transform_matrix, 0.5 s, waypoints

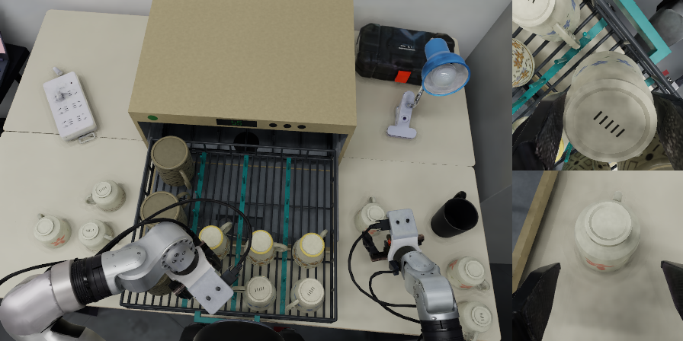R 339 -275 70, 66 18 -73, 25 -97 -1, 76. L 188 82 191, -16 -20 -97, -74 67 -1, 59. Camera 78 -20 958, 40 3 -92, 7 -100 0
right matrix: 0.706 0.249 0.663 0.339 0.177 -0.968 0.175 -0.275 0.685 -0.007 -0.728 0.070; gripper: 0.076
left matrix: -0.649 -0.743 -0.162 0.188 -0.717 0.669 -0.197 0.082 0.255 -0.012 -0.967 0.191; gripper: 0.059

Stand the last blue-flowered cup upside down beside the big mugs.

right matrix: 0.696 0.253 0.672 0.341 0.177 -0.967 0.182 -0.273 0.696 -0.008 -0.718 0.075
left matrix: -0.647 -0.743 -0.169 0.187 -0.717 0.669 -0.197 0.082 0.260 -0.007 -0.966 0.190; gripper: 0.039
